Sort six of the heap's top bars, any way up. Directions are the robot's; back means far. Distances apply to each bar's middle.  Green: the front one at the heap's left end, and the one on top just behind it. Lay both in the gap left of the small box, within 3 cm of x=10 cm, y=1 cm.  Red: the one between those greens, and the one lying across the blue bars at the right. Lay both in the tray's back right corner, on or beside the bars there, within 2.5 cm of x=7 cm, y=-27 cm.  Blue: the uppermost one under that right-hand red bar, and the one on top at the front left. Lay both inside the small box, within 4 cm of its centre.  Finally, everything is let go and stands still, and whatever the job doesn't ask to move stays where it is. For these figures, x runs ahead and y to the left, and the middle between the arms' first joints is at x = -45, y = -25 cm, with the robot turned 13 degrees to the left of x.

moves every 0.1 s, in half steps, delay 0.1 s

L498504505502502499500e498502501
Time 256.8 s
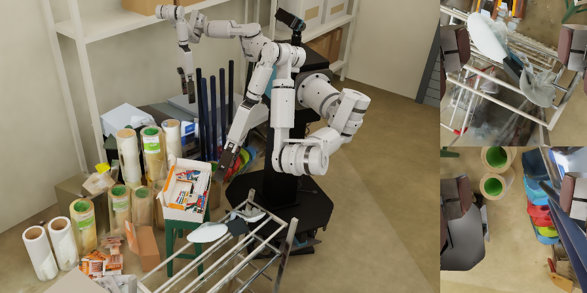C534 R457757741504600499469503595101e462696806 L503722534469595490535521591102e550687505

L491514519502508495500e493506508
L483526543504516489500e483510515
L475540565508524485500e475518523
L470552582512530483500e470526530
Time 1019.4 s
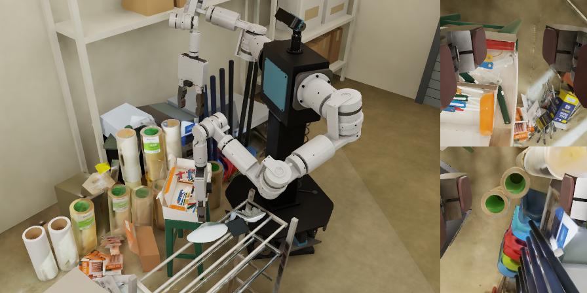C534 R461760712490599496421495561101e461665795 L480815580501599512493512401070e544732527

L500500500500500500460
L498500501500498500491
L500500500500500500485e501514513
Le501512511
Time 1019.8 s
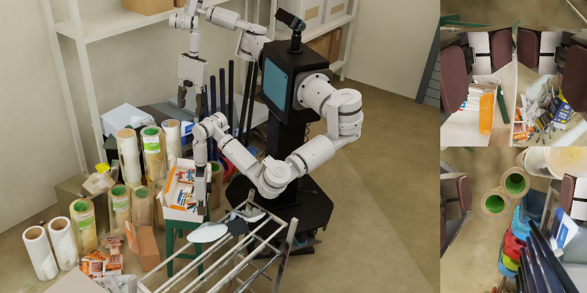C534 R461760712490599496421495561101e461665795 L480815580501599511493511401014e544732527

hold
L500500500500500500507
hold
hold
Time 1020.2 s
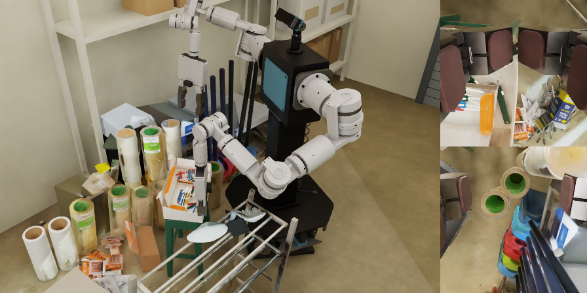C534 R461760712490599496421495561101e461665795 L480815580501599511493512401011e544733529

hold
L500500500500500500506
hold
hold
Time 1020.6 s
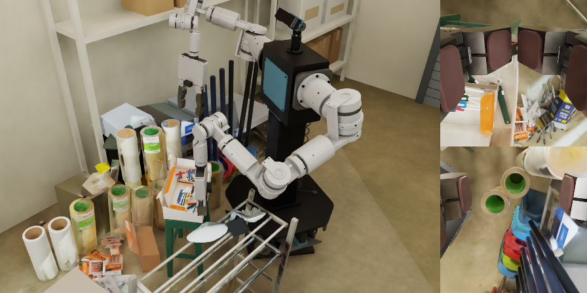C534 R461760712490599496421495561101e461665795 L480815581501599512493512401012e544734529

hold
L500500500500500500505
hold
hold
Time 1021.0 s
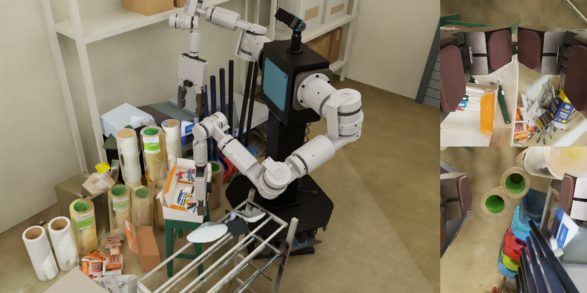C534 R461760712490599496421495561101e461665795 L480815581501599512493512401013e544734529

hold
hold
hold
L500494500500500500540
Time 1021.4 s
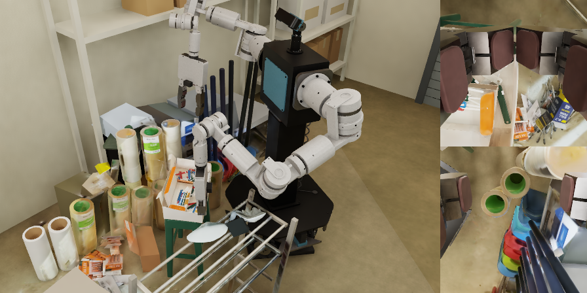C534 R461760712490599496421495561101e461665795 L480815581501599512493512401013e544734529

L500488500500500500540
L494482507500500500540
L490480516500500500540e484502527
L485478520500500500532e481500535
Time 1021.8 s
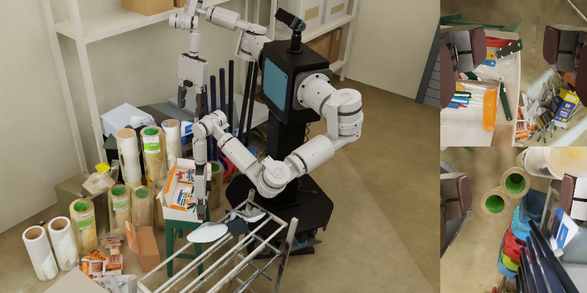C534 R461760712490599496421495561101e461665795 L479812581501599512493512401079e542733530

L485478525500500500514
L489486514
L495494504
hold
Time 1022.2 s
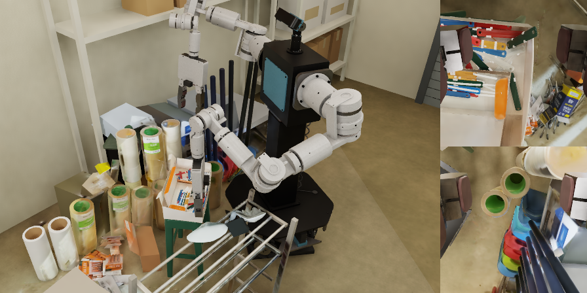C534 R461760712490599496421495561101e461665795 L477809585501599511493511401101e539732535

hold
hold
hold
hold
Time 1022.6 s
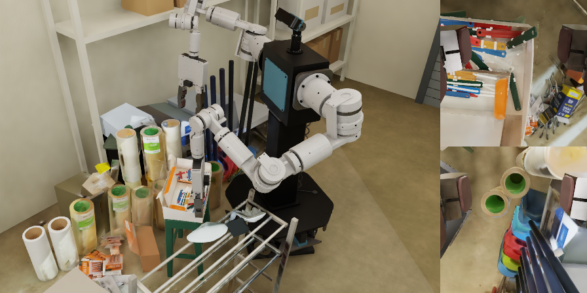C534 R461760712490599496421495561101e461665795 L477809585501599511493511401101e539732535

hold
hold
hold
hold
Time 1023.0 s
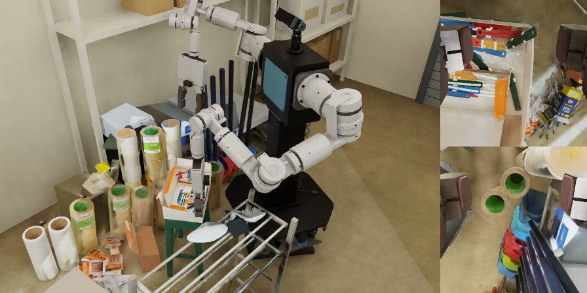C534 R461760712490599496421495561101e461665795 L477809585501599511493511401101e539732535

hold
hold
hold
hold
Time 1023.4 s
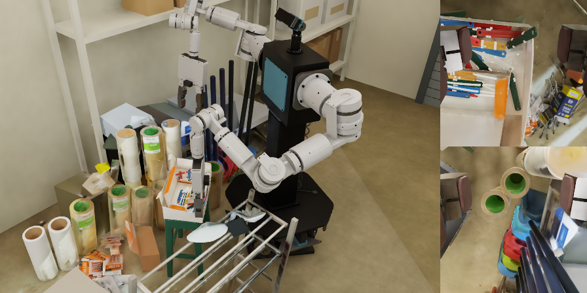C534 R461760712490599496421495561101e461665795 L477809585501599511493511401101e539732535

hold
hold
hold
hold
